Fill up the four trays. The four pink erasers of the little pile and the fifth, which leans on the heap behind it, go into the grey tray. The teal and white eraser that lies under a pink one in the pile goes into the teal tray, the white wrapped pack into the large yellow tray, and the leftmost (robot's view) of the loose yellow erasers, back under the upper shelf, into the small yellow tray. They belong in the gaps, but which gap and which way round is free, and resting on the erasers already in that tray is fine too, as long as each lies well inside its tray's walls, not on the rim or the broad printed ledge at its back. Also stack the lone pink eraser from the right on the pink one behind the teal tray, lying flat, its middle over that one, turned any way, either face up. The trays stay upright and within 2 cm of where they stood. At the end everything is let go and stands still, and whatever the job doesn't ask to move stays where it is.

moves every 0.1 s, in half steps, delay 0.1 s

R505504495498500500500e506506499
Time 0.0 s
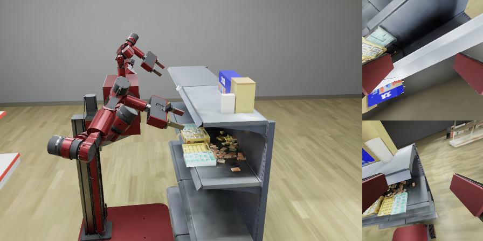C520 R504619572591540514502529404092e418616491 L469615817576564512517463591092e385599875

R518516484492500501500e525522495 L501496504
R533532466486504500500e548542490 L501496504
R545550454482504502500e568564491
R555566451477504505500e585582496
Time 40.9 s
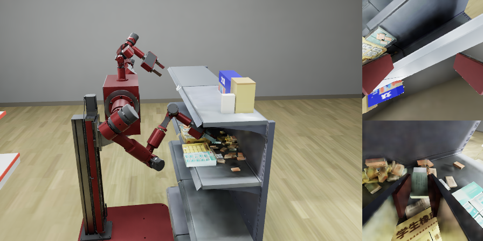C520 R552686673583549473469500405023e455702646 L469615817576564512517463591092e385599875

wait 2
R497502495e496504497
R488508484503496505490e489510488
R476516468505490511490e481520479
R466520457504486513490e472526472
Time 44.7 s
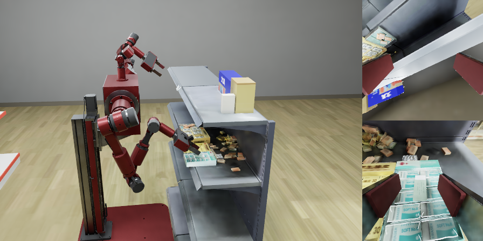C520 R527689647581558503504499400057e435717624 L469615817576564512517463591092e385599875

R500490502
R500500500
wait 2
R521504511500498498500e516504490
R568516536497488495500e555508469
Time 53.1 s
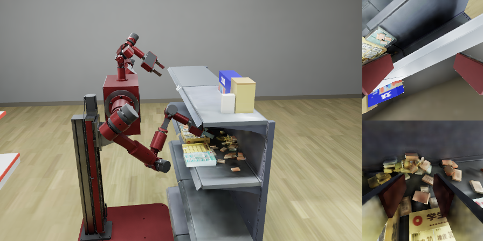C520 R553687683587549493491502400039e463705638 L469615817576564512517463591092e385599875

R552548354497538506500e502516470
R518518442500514502500e500506488
R503504490
hold
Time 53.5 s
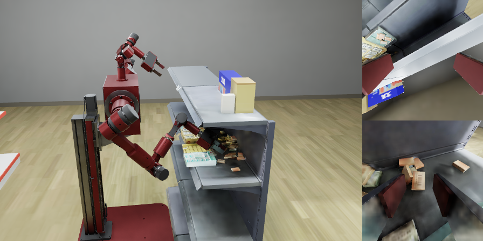C520 R563696657581552473469500405039e463708632 L469615817576564512517463591092e385599875

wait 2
R502510500500498500500
R506520499500494500500
R508524497
R508524497500496500500
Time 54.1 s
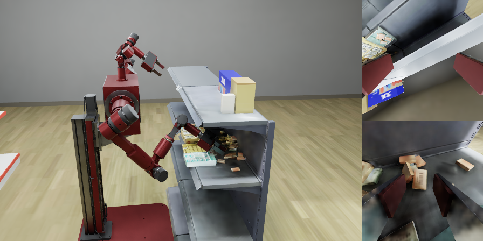C520 R564698658582552476472500404039e463709630 L469615817576564512517463591092e385599875

R508524497
R511522495
R513514496
R513508496
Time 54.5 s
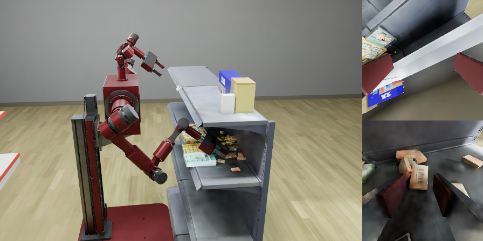C520 R566702657583552477473500404039e462711627 L469615817576564512517463591092e385599875

R506504499500500500472
R502500500500500500472
R500500500500500500487
R500500498500502500489
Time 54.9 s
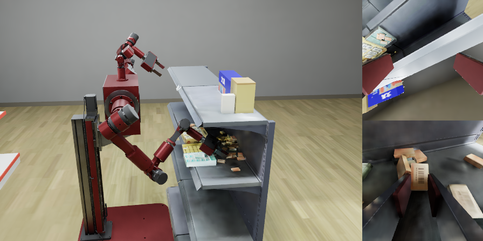C520 R567704657582552477473500404023e463711626 L469615817576564512517463591092e385599875

R500500500500502500489
R500500500500500500489
R495494495
R487488490
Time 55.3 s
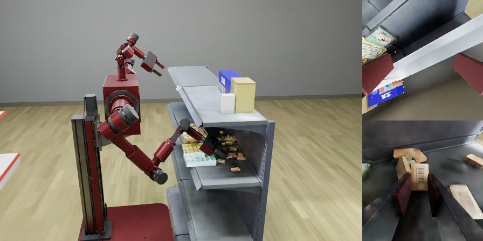C520 R567703656583551477473500404023e463711627 L469615817576564512517463591092e385599875

R489478494
R492470501
R483458506
R471446508
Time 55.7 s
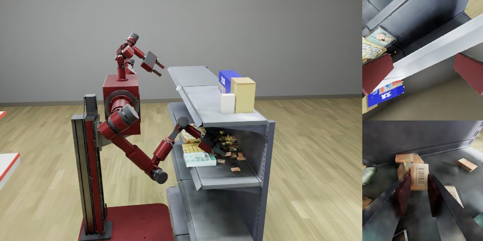C520 R564698656582552477473499404023e463710628 L469615817576564512517463591092e385599875

R466442509
R466440511
R483468508
R496492501
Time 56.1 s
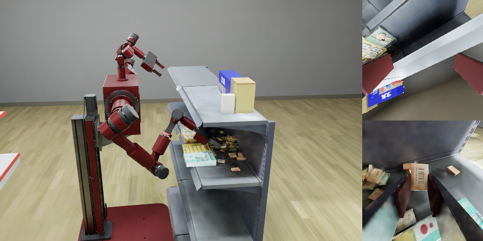C520 R558687658582552477473500404023e464707634 L469615817576564512517463591092e385599875

hold
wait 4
R496500530500492500490e499496506
R481504610499472504490e495488524
R452506703501450506490e488476545
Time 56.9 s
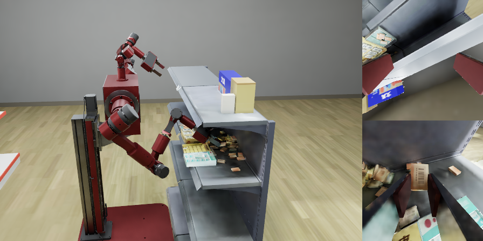C520 R556687664583552481478499402023e463706636 L469615817576564512517463591092e385599875

R411504764501434508490e480468560
R368504785499426508490e477462565
R338504770499426508490e473462561
R329504727497434508490e474462555
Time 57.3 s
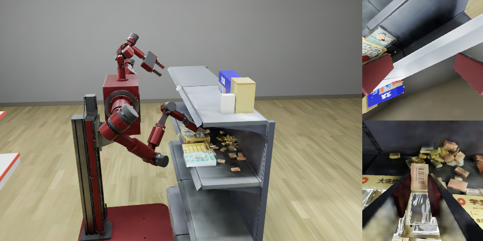C520 R534688719579557522527499404023e459700647 L469615817576564512517463591092e385599875

R350502665497450506490e478468543
R404504594497470504490e487482524
R463498535500488502490e495494509
R493498507
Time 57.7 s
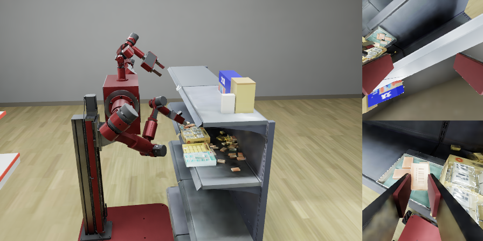C520 R509689750566561544556499417023e455694656 L469615817576564512517463591092e385599875

hold
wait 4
R504510503495500507490
R507520505490500515490
R505520507490500515490
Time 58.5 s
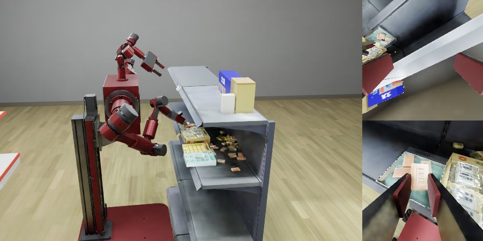C520 R509690750564563544557499418023e455693657 L469615817576564512517463591092e385599875

R505520507492500511490
R504522503495500505490
R500524500
R500520500
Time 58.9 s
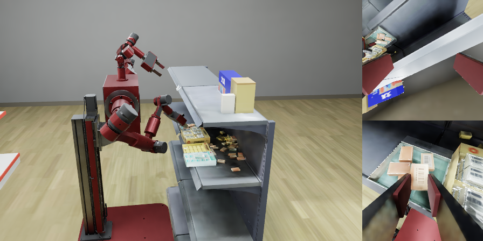C520 R510695751559571540557499418023e456690660 L469615817576564512517463591092e385599875

R500514500
R500506500500500502516
R500502500500500502516
R500500500500500500505
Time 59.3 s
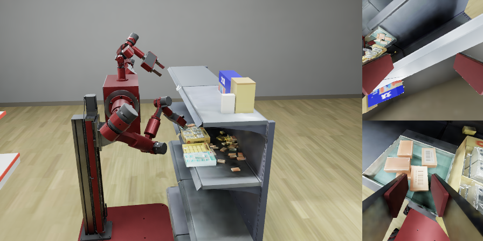C520 R510697751558571540557499418035e456690659 L469615817576564512517463591092e385599875

hold
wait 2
R500484500
R500468500
R498464500510500485507
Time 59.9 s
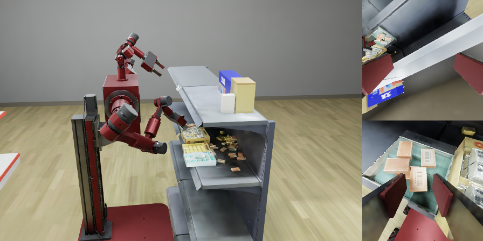C520 R510696751558571539557499418038e456691659 L469615817576564512517463591092e385599875

R498466498520500472507
R496470497520500470508
R499472496520500470507
R498484498510500483500
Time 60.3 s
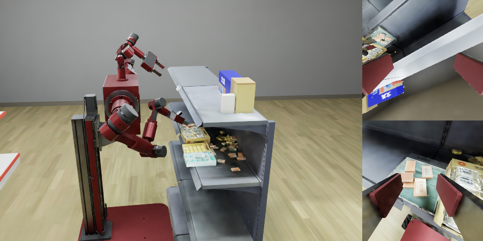C520 R509688751570553548557500418050e455695654 L469615817576564512517463591092e385599875

hold
hold
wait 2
R522498499500502500500e504496503
R579496497502510498500e513488508
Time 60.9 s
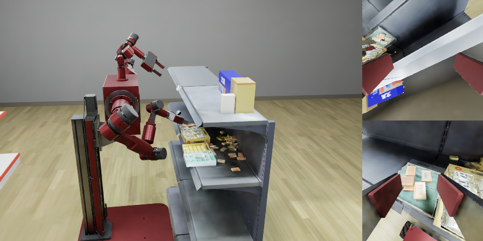C520 R509687751572549549557499418051e455698651 L469615817576564512517463591092e385599875

R641496491505520497500e522478515
R680504482502524498500e527466522
R689516478500524498500e531460524
R671530473500520500500e533460523
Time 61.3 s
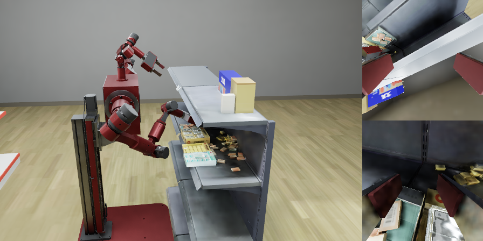C520 R536687749578547541546500411051e460694654 L469615817576564512517463591092e385599875

R638534479500512500500e530464518
R599536485498508502500e522470515
R553520493e513480510
R519506497e506494503
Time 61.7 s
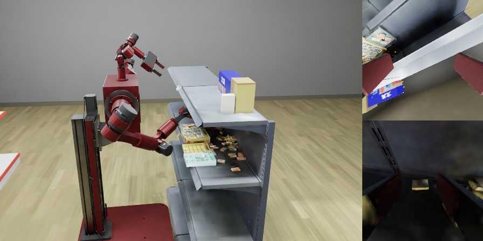C520 R567694744582547531536499407051e466686658 L469615817576564512517463591092e385599875

hold
hold
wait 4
R505512505497498510500
R511520508494494517500
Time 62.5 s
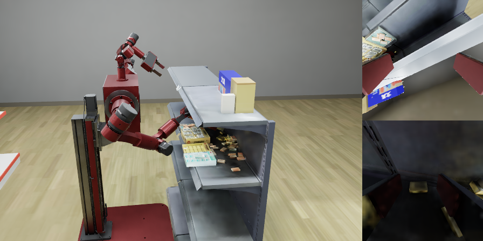C520 R569695743582547531535499406051e466685659 L469615817576564512517463591092e385599875

R511520508494494517500
R511520506494496513500
R511520506497498508500
R511520506
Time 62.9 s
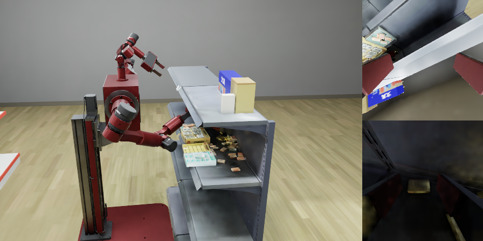C520 R572700745575559531539499408051e472679660 L469615817576564512517463591092e385599875

R508518503
R506514503
R504506501500500500474
R500500500500500500474
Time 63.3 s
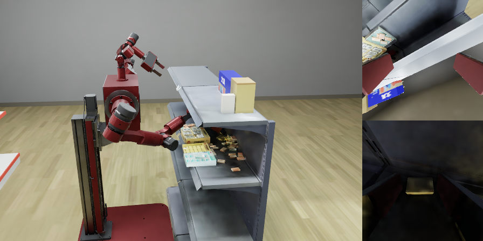C520 R573703746574559531539499408044e474678660 L469615817576564512517463591092e385599875

R500500500500500500490
R500502500500500500490
R500500500500500500490
R496484497
R490470497
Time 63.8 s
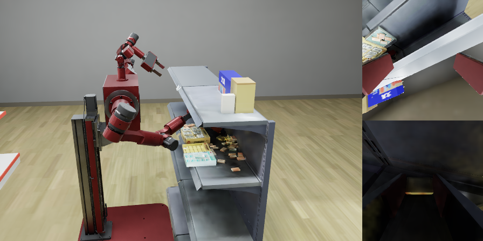C520 R573703746574559531539499408036e474678660 L469615817576564512517463591092e385599875

R479456491508500485490e452532499
R467444487514500472490e425562488
R462448485515500468490
R464448483515500468490
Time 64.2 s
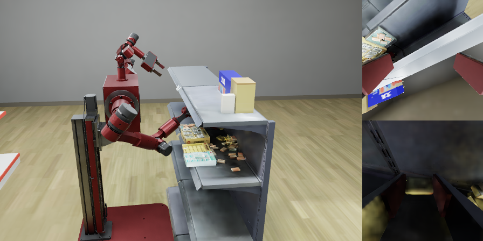C520 R568692744582546535540500408036e465685659 L469615817576564512517463591092e385599875

R479474489506500483490
R494500497
hold
hold
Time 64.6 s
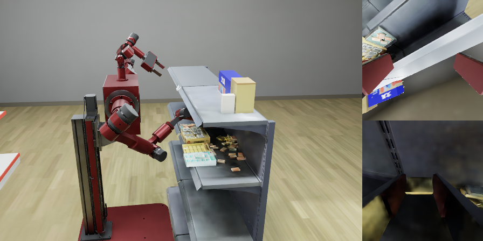C520 R564686743586535537540500408036e458692656 L469615817576564512517463591092e385599875

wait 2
R501500492e501504496
R502496470500506502490e501510490
R502492442499512504490e505518480
R499492419499514506490e506528469
R489494402501514508490e508536459
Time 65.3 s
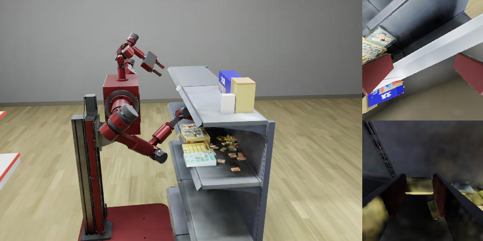C520 R565685733587537532534500406036e459694653 L469615817576564512517463591092e385599875

R473494389501514508490e507540450
R458498383499512510490e506544442
R441504385498510512490e506542440
R425508389498508512490e505542436
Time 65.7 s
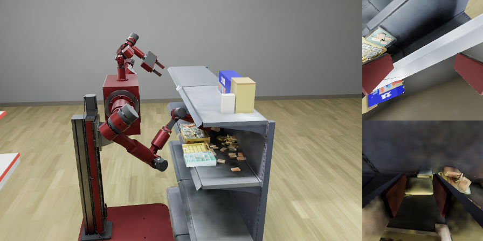C520 R558683710587543523525502403036e460703642 L469615817576564512517463591092e385599875

R412514395496504514490e501540436
R402518406496500514490e496534439
R402520418497498510490e496532441
R409524425495498509490e495528445
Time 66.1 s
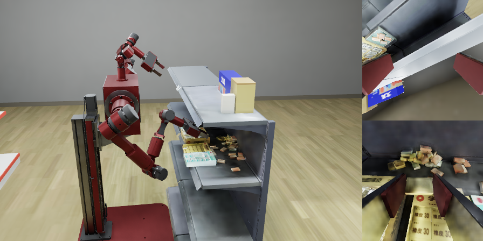C520 R538687688583552521523502403036e460711629 L469615817576564512517463591092e385599875

R422524439493496509490e496520457
R440520455495496507490e496514467
R465512475e497508479
R487504492e499504494
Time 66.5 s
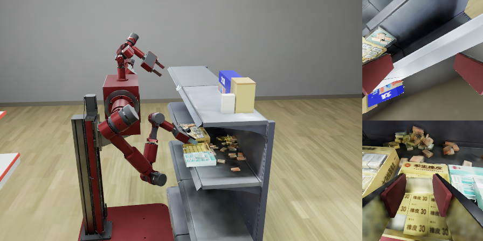C520 R523691677579557520525500403036e459715620 L469615817576564512517463591092e385599875

hold
hold
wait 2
R504510501
R508520503
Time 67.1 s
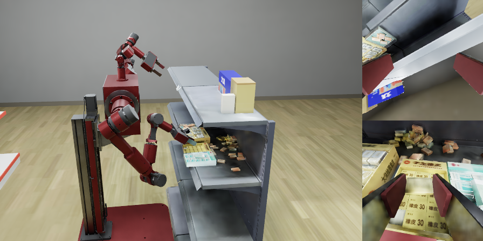C520 R522692676579557521525500403036e459716619 L469615817576564512517463591092e385599875

R506524503
R504524501
R504524501
R502524500
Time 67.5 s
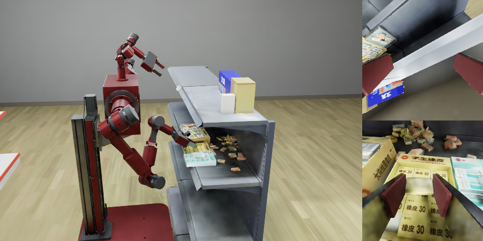C520 R523696677579557521525500403036e458717616 L469615817576564512517463591092e385599875

R500518500
R500514500
R500508500500500500514
R500502500500500500512
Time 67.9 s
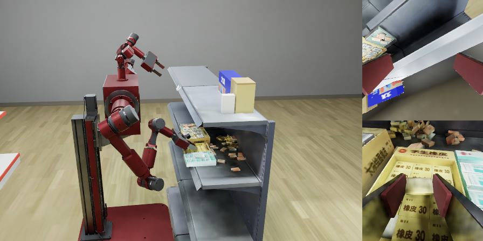C520 R523700677579557520525500403041e456718613 L469615817576564512517463591092e385599875

hold
hold
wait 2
R500484500
R500468500
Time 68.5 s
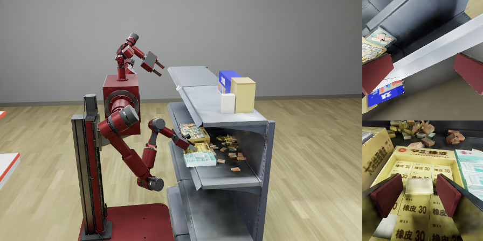C520 R523700677579558520525500403048e457718613 L469615817576564512517463591092e385599875

R500452500
R500442500
R500442502500500500492
R500442502500500500492
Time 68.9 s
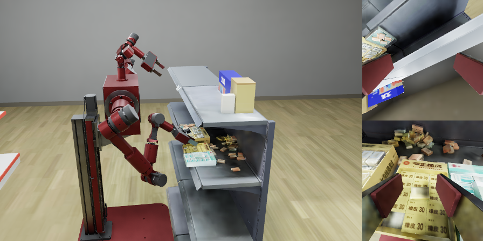C520 R523690677579558520525499403046e461715620 L469615817576564512517463591092e385599875

R500466502
R500492500
hold
hold
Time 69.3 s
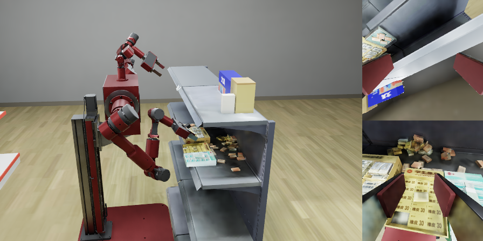C520 R523684677579557521525500403041e464711626 L469615817576564512517463591092e385599875

R509502495e503500496
R535512483497498504500e506504487
R566524461493498507500e508506473
R591532440493498507500e512510459
R609536416497500508500e514512445
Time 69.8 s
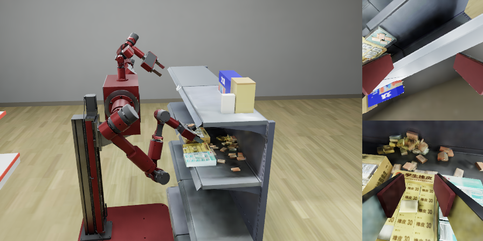C520 R533687671577561520527497404041e465712622 L469615817576564512517463591092e385599875

R617538395e514512439
R620534373e513512433
R612526364502502500500e515508435
R600514360505506497500e515504437
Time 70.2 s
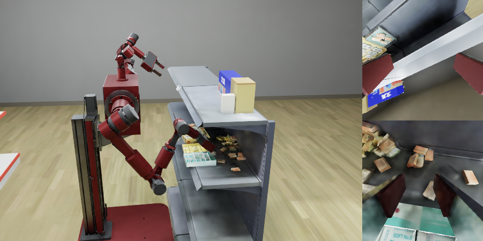C520 R558694648575563520527497404041e468714609 L469615817576564512517463591092e385599875

R581506366505508495500e510504443
R557502397505504495500e506502456
R531500438e502502474
R511500475e499500490
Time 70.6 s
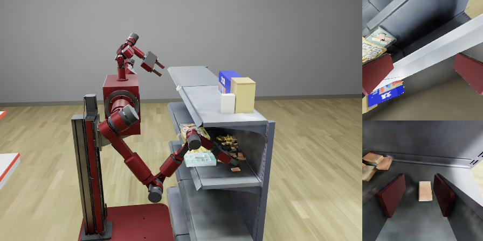C520 R573695624578560519524499403041e471715599 L469615817576564512517463591092e385599875

R503500496
hold
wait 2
R502508500
R506518503500498498500
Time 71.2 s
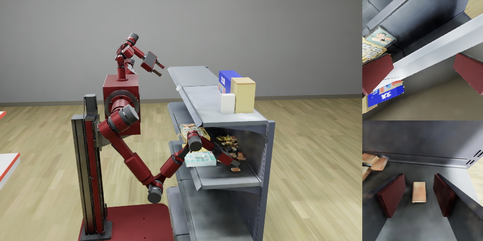C520 R575696621578560519524500403041e470715598 L469615817576564512517463591092e385599875

R506524503500496500500
R504524503
R502522502
R500524500
